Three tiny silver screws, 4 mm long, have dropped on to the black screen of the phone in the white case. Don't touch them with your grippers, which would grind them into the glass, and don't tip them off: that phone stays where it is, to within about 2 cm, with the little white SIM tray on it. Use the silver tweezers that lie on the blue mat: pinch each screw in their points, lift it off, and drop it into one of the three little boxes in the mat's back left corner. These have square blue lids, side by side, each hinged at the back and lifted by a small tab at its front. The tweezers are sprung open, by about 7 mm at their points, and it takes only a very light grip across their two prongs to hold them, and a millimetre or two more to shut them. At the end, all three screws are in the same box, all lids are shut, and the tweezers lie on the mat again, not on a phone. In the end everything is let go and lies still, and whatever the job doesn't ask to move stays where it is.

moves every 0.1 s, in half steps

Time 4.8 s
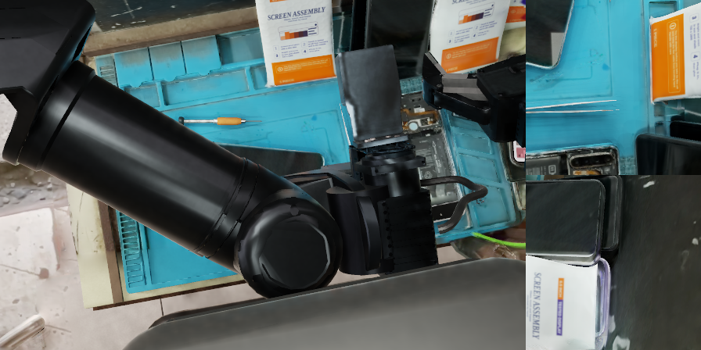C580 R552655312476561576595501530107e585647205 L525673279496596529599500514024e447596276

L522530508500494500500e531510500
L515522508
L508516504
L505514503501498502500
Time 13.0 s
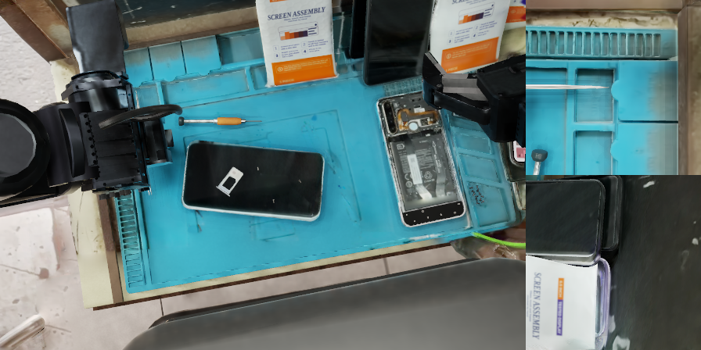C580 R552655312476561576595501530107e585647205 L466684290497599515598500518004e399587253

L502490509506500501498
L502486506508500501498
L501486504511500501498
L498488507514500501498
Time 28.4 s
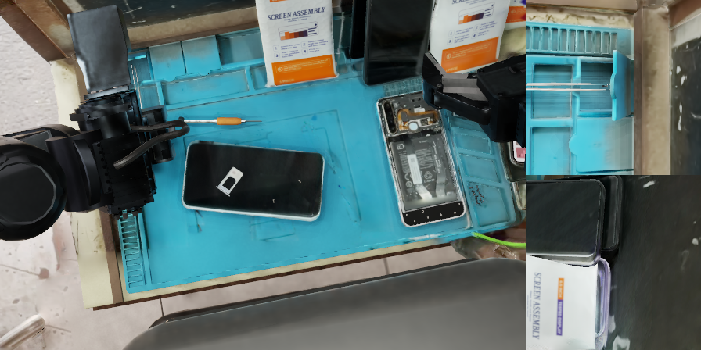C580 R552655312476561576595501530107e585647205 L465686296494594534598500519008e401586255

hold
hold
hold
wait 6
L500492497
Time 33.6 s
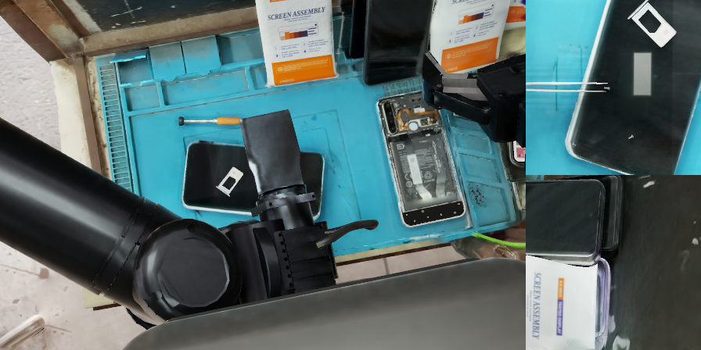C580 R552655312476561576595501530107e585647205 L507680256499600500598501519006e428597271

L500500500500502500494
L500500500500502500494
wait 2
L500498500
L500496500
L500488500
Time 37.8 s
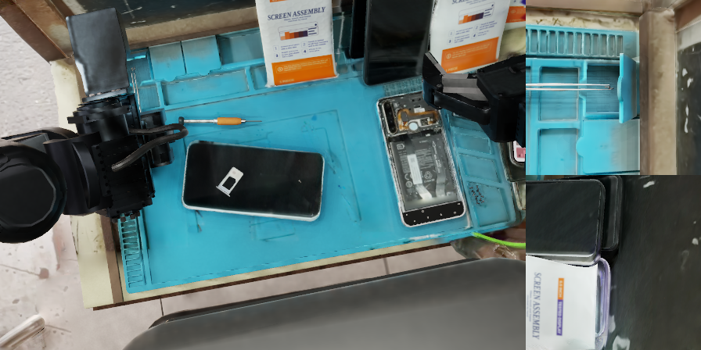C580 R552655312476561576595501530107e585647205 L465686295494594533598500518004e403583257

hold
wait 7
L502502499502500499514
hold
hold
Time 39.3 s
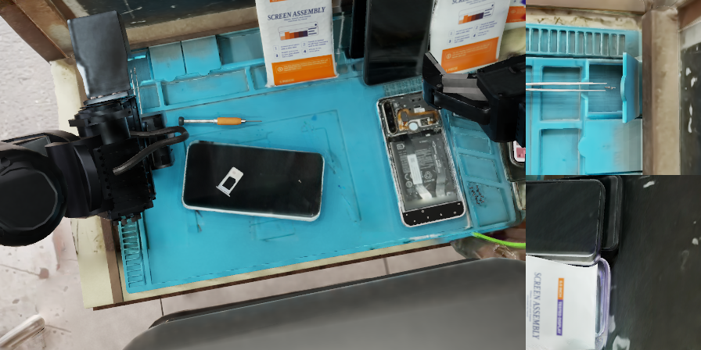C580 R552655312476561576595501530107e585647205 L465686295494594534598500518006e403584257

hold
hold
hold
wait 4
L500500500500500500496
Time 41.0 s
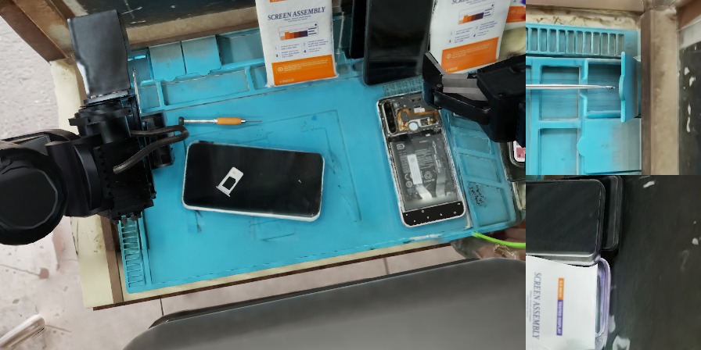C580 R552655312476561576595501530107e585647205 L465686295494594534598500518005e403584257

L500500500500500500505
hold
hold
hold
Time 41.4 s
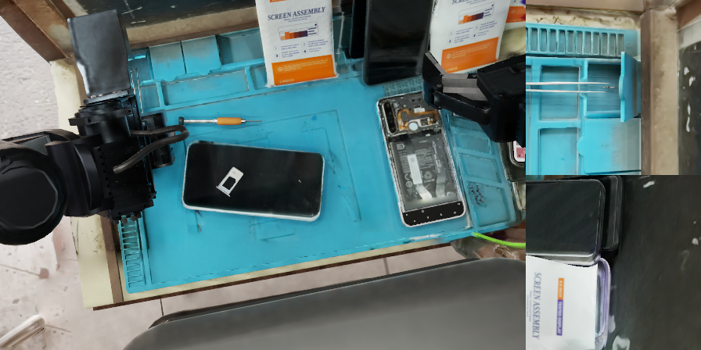C580 R552655312476561576595501530107e585647205 L465686295494594534598500518006e403583257

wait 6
L500494497
L502486496
L519478476
L536474459499498498500
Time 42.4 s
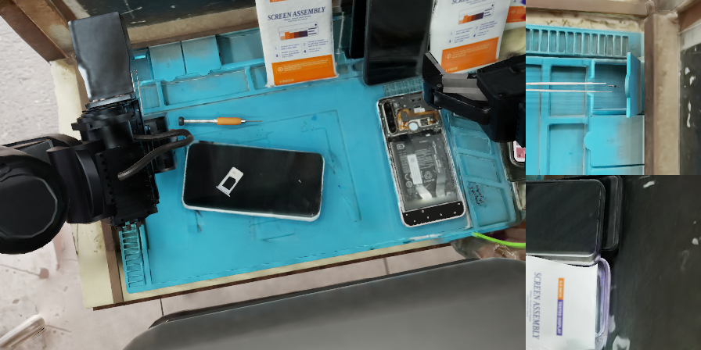C580 R552655312476561576595501530107e585647205 L467683292493594534598501519006e403583257

L555478454492492496500
L565482459489488496500
L570482462488488495500e531536521
L544490474492494496500e519526510
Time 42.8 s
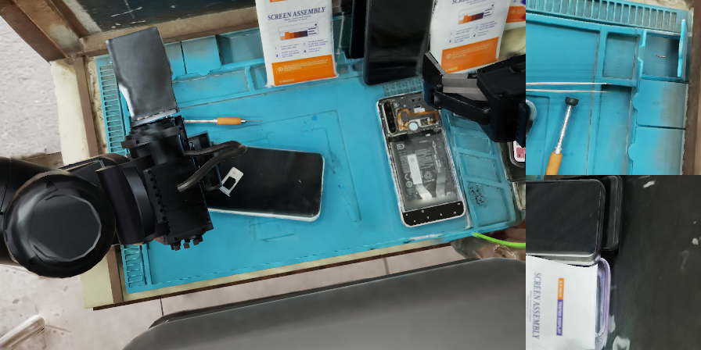C580 R552655312476561576595501530107e585647205 L478679285492596526596501527006e408587261

L546492477492492494500
L557490471488486495500
L571486464488486495500
L546492477492492496500
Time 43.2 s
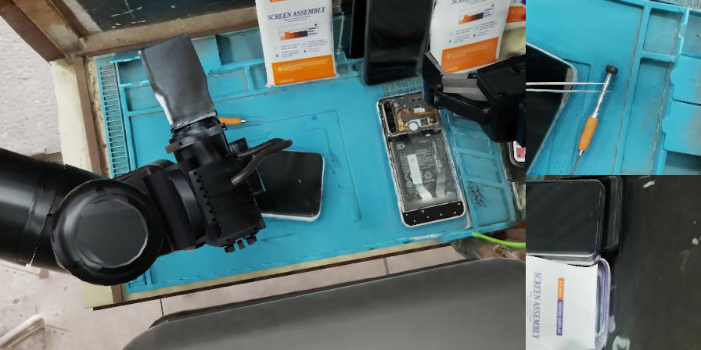C580 R552655312476561576595501530107e585647205 L488677280492598519593501536006e415592265

L546494477491492495500
L556492474489486493500e547512526
L572490468488484492500e561514530
L544492481493492495500
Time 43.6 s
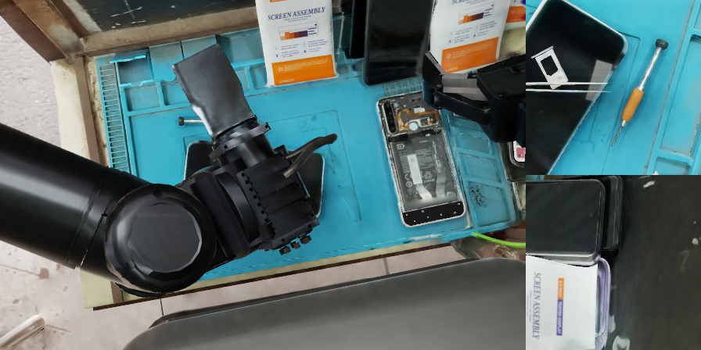C580 R552655312476561576595501530107e585647205 L498676275494599511590500544006e422595269

L544494481493492495500
L556494474488486495500
L572494468486484493500
L544496481493490495500
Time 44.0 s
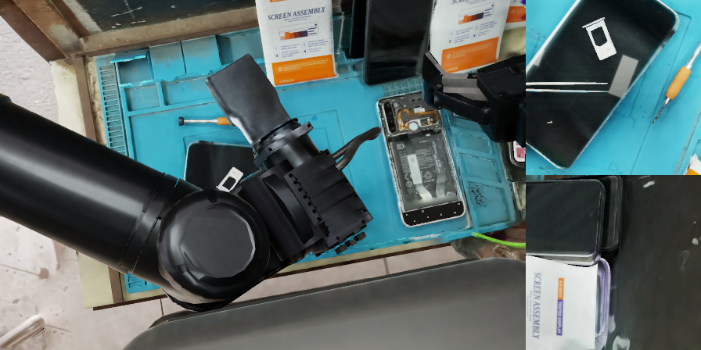C580 R552655312476561576595501530107e585647205 L509674271497600504585500552006e432600271

L537502482496496495500
L539506481495494497500
L540506477495496497500
L533506480e532510504
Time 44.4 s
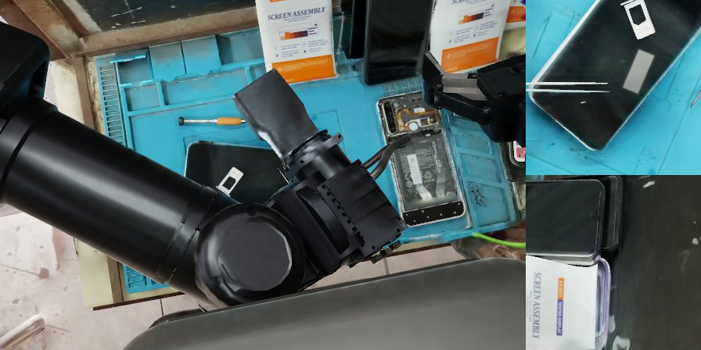C580 R552655312476561576595501530107e585647205 L517675267499600501583500555006e438604271

L526504484497498500500
L519504489497498500500
L516504492
L512506493
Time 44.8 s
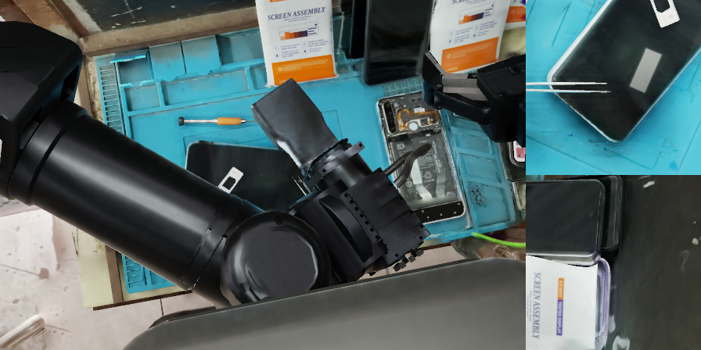C580 R552655312476561576595501530107e585647205 L520676265500600500583500556006e442605272

L509508492
L506510495
L507510496
L507510496
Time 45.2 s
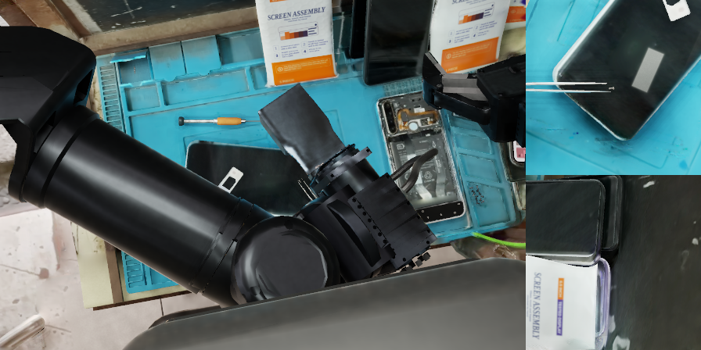C580 R552655312476561576595501530107e585647205 L522677264499600500583501556006e444606272

L505506496
L503502497
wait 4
L497502503
L494504505
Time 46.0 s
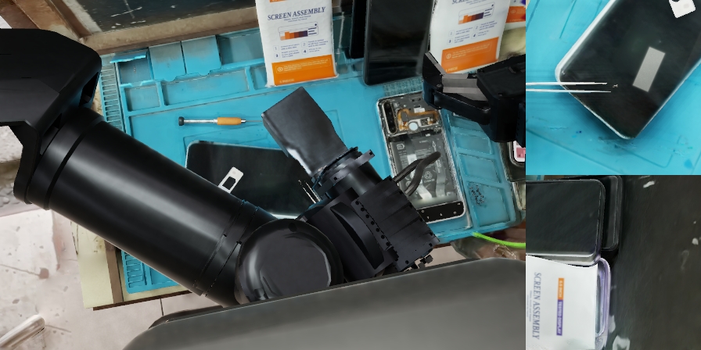C580 R552655312476561576595501530107e585647205 L522678264500600500583500556006e445607272

L495504504
L498504501
L500508500
L500512500
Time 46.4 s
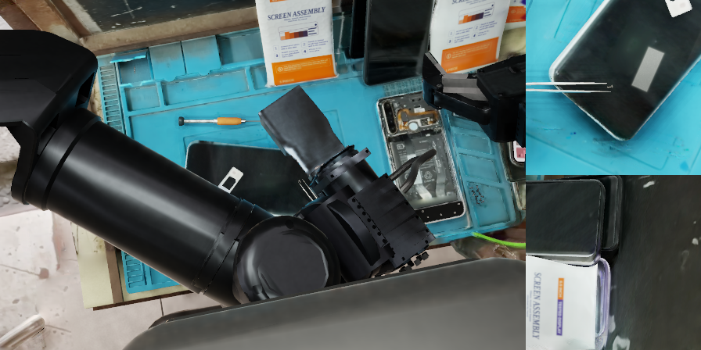C580 R552655312476561576595501530107e585647205 L522679265500600500583500556006e444607271

L499508498
hold
hold
hold
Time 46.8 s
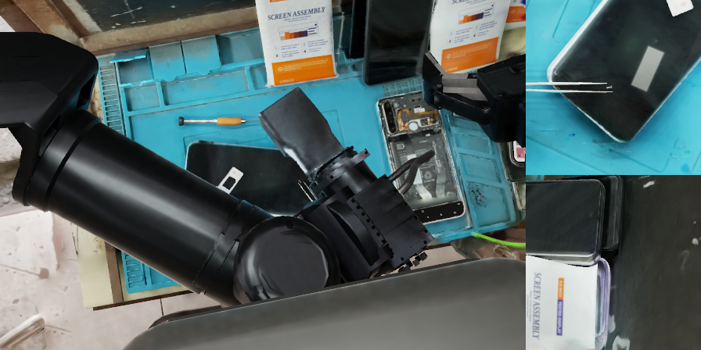C580 R552655312476561576595501530107e585647205 L522680264500600500583501556006e444607271

L500500500500498500494
L500500500500498500494
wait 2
L500498500
L500496500
L500488500
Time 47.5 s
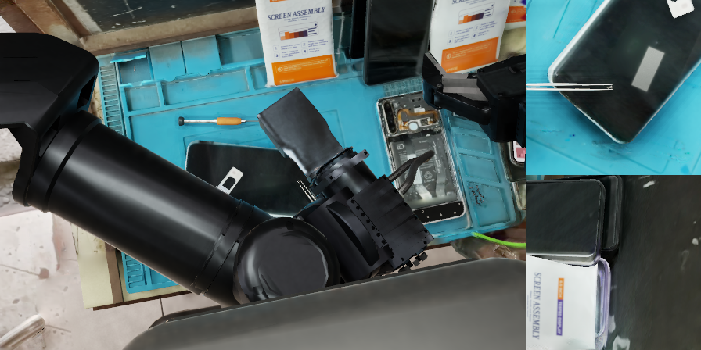C580 R552655312476561576595501530107e585647205 L522680264500600500582501557004e444607271

L500482500
L500486503
L500494503
hold
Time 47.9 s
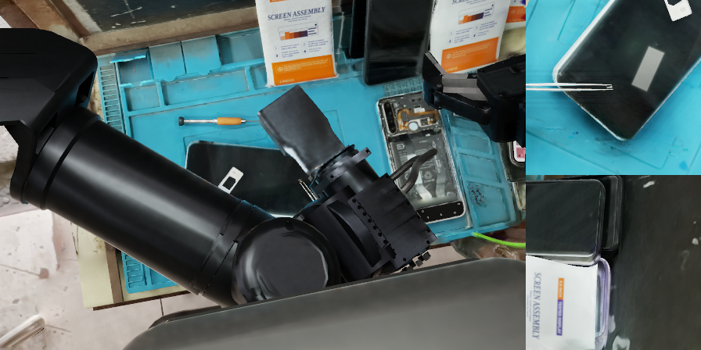C580 R552655312476561576595501530107e585647205 L522678264500600500582500557004e444606272

hold
L473492512503502500497
L448486522504506502497
L432494531508510504497
L429502530511514507497
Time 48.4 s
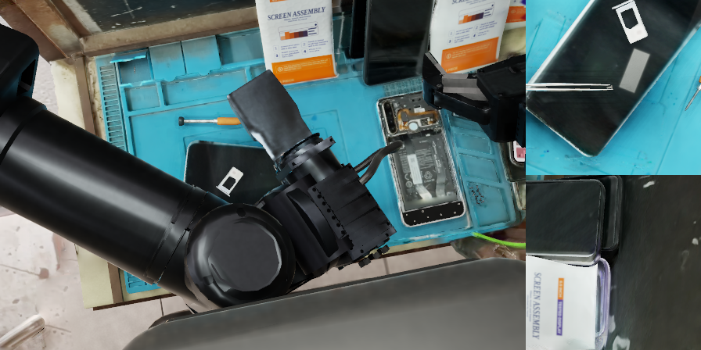C580 R552655312476561576595501530107e585647205 L512676268498600503586500552004e434601271

L432506525511514507497
L434506527511512507497
L431508526512514508497
L434508527514514507497
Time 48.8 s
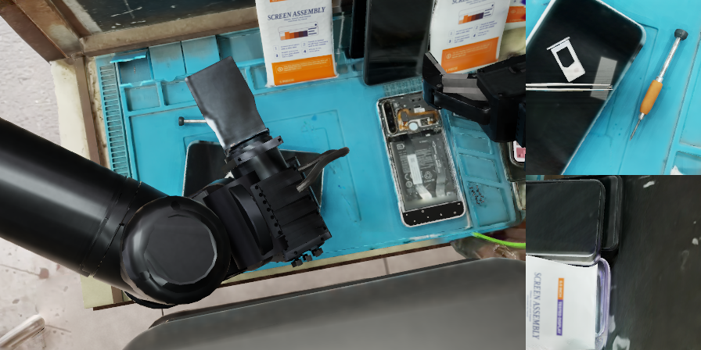C580 R552655312476561576595501530107e585647205 L501677273495599511590500543004e425595270

L434510527512514505497
L431510529511514507497
L431510529511512507497e459458485
L432510531512512505497
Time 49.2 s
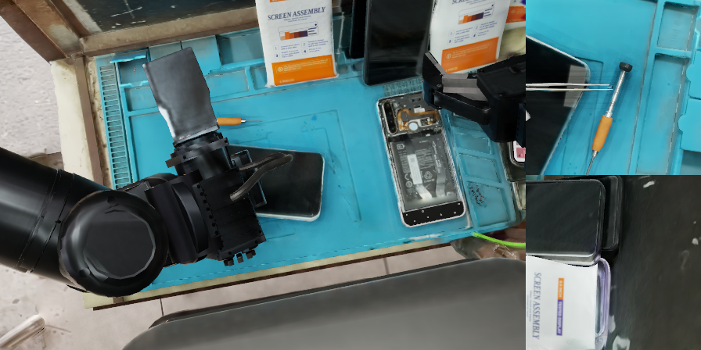C580 R552655312476561576595501530107e585647205 L488679278493598519594500534004e416588267

L432512533512514505497
L435512531511512504497
L437514534511512504497
L443514532511510504497
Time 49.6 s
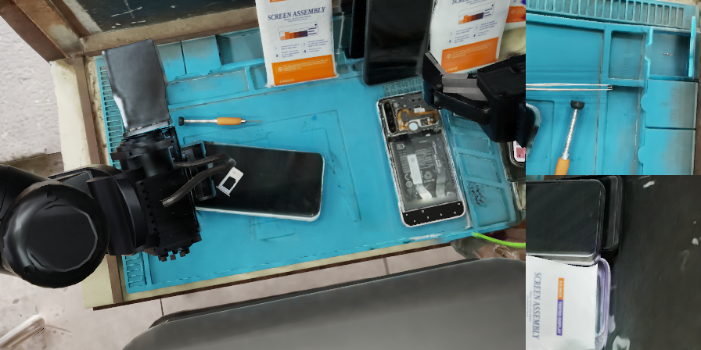C580 R552655312476561576595501530107e585647205 L475682285494595529597499523004e408582262

L452512530509508505497e471496477
L461510522505506503497e476500481
L475508513504502502497
L482506515
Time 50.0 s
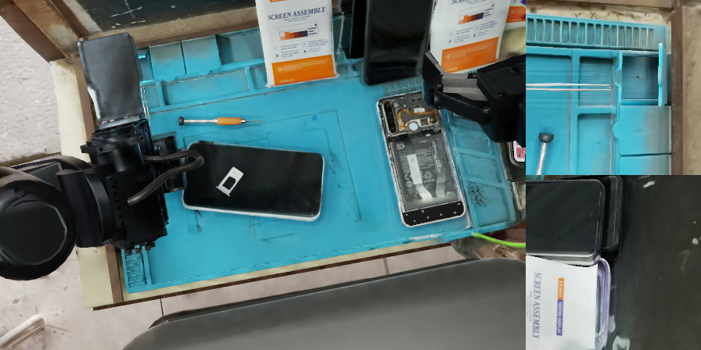C580 R552655312476561576595501530107e585647205 L469684289494594533598500519004e405581259

L486506517
L487506519
L489504515
L490504513
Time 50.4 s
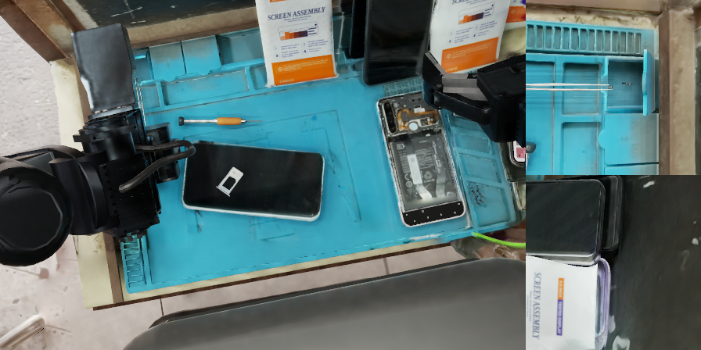C580 R552655312476561576595501530107e585647205 L467685292494594534598500519004e404581259

L492504512
L492502509
L495504507
L496508508
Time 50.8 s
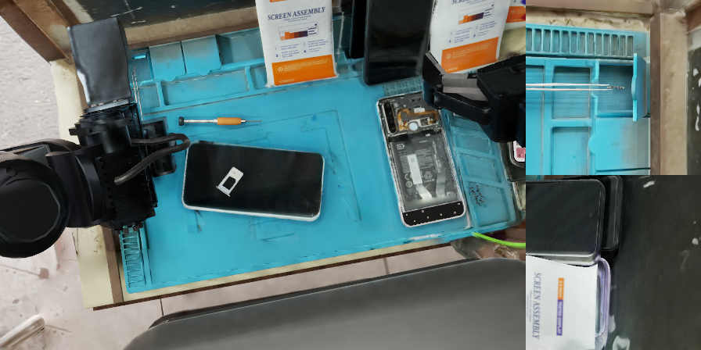C580 R552655312476561576595501530107e585647205 L466685293494594534598500519004e404580259

L498508504
L498504501
hold
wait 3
L498502501500502500514
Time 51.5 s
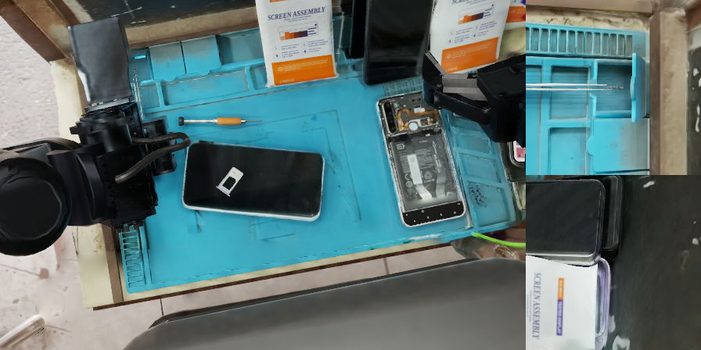C580 R552655312476561576595501530107e585647205 L466686293494594534598500519005e405581259

L498502501500502500506
hold
hold
hold
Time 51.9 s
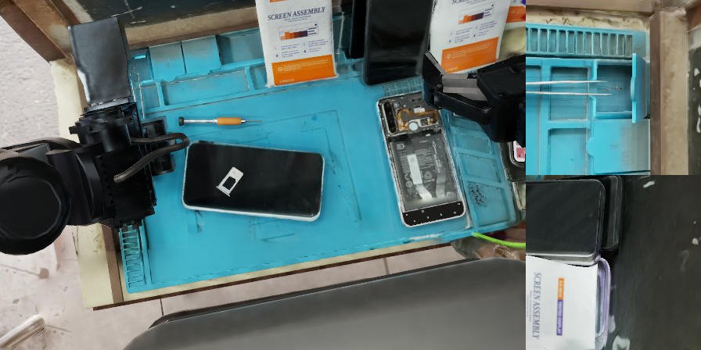C580 R552655312476561576595501530107e585647205 L466686293494594534598500518009e405581259

hold
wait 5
L500500500500500500491
L500500500500500500491
L502488499497500500500
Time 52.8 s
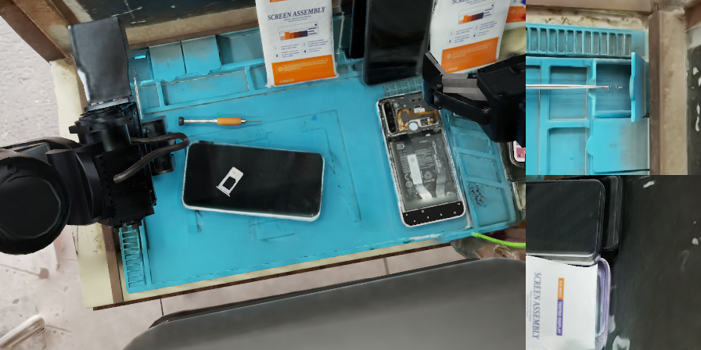C580 R552655312476561576595501530107e585647205 L466686293494594533598500518004e404580259

L500476497494500499500
L504458492490498498500
L506448485486498496498
L506436495486500496498
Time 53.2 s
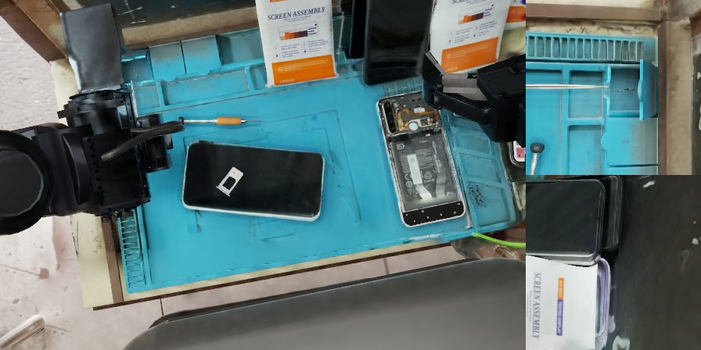C580 R552655312476561576595501530107e585647205 L466678290495597524598500518004e402575257

L502430506487500497498
L499450530e488482486
L493476548e496498495
L493502542
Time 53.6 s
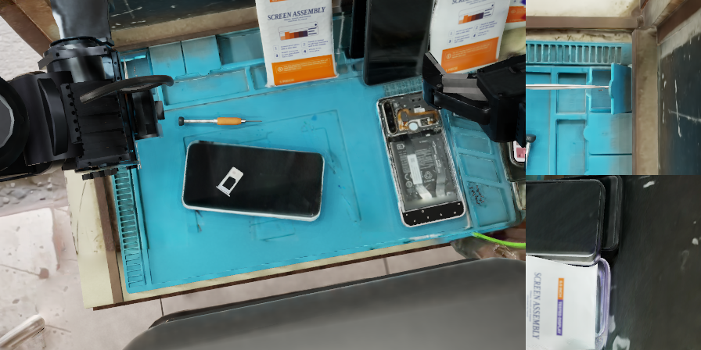C580 R552655312476561576595501530107e585647205 L465671295496598520598500518004e401571255

L495514535
L501520510
L502522490
L505526475
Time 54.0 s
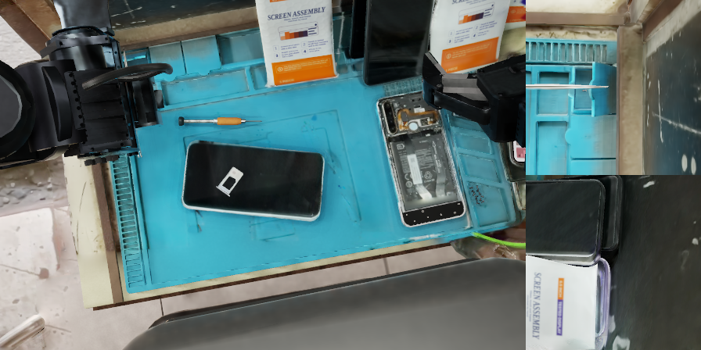C580 R552655312476561576595501530107e585647205 L465673298496598521598500519004e402572257

L507526468
L505518475
L504518483
L502522490
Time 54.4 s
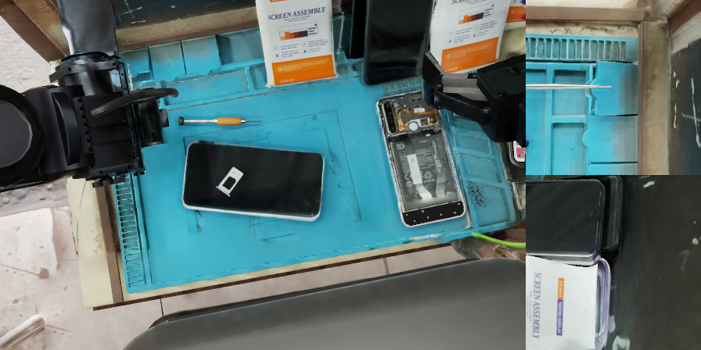C580 R552655312476561576595501530107e585647205 L466678294496598521598500519004e402575257

L503520487e497522497
L502518493e497520497
L502516499
L502514499
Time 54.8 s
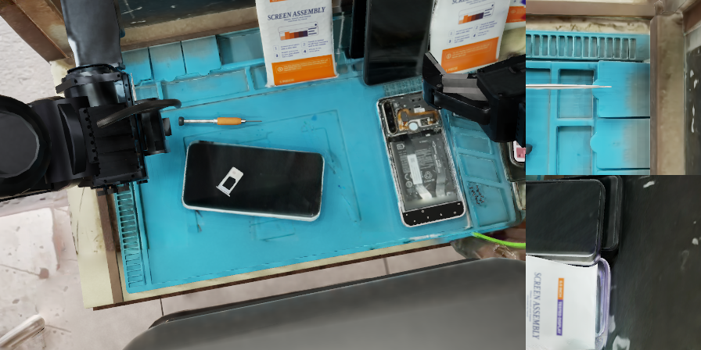C580 R552655312476561576595501530107e585647205 L466681293496598520598500518004e402578257

L503512497
L502512496
L502512499
L500514500
